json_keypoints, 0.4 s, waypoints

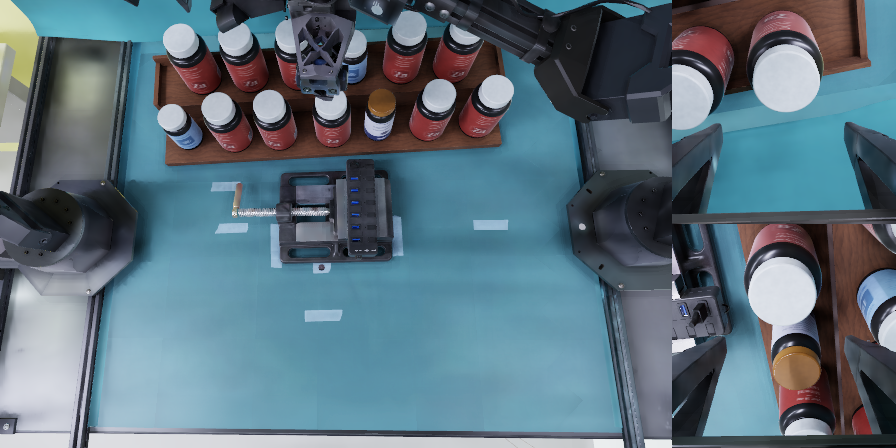R 191 25 200, -1 -2 -100, 100 -10 -1, 65. L 273 248 241, -2 2 -100, 15 99 1, 66. Camera -133 4 676, 22 3 -97, -1 -100 -3
{"right": {"points": [192.8, 27.0, 319.8, 149.1, 29.1, 200.3, 233.6, 20.7, 199.4]}, "left": {"points": [276.3, 246.4, 361.4, 279.8, 290.6, 242.0, 267.0, 205.9, 241.0]}}

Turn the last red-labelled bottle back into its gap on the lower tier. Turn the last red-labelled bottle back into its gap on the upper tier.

{"right": {"points": [192.4, 26.4, 323.4, 148.5, 29.1, 203.8, 233.7, 20.8, 203.0]}, "left": {"points": [275.1, 248.5, 365.4, 279.7, 292.1, 245.6, 267.3, 206.6, 245.2]}}
